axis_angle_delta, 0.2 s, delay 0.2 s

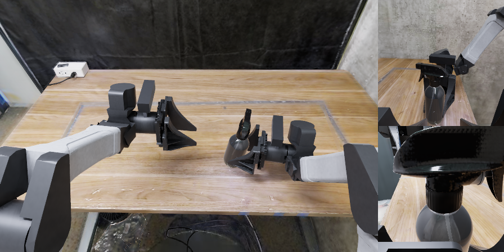R 443 -106 66, 27 96 -10, 96 -27 -3, 56. L 424 21 181, -2 -100 -5, -100 2 4, 50. Camera 34 21 635, 69 1 -73, 1 -100 -1

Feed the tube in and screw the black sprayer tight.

right position: 2.9 -6.4 0.0; rotation: -0.13 0.00 -0.99 14.6; gripper: 1.5
left position: -0.5 5.6 2.4; rotation: 0.53 0.01 0.85 14.2; gripper: 5.0
